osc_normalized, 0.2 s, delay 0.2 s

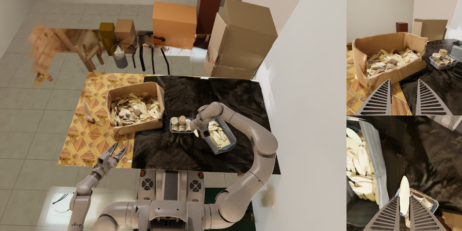R 516 -153 176, 18 7 -98, -40 91 -1, 21. L 376 326 196, 84 -32 -44, -35 -94 0, 59. Camera 12 -12 1352, 46 1 -89, 3 -100 1

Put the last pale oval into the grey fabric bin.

[-0.008, -0.121, 0.013, 0.003, 0.002, 0.018, 0.74, 0.000, 0.000, 0.000, 0.000, 0.000, 0.000, 0.00]
